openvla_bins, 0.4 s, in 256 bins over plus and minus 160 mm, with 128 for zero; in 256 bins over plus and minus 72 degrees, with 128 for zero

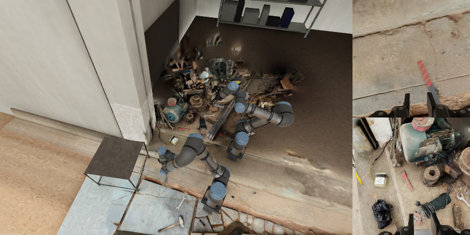R 326 -135 1632, -41 38 83, 55 -63 55, 26. L -125 497 1820, 1 65 76, 87 37 -33, 26. Camera 1882, 0 -65 -76

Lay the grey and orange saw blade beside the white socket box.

128 128 128 128 128 128 76 138 145 114 128 115 112 78
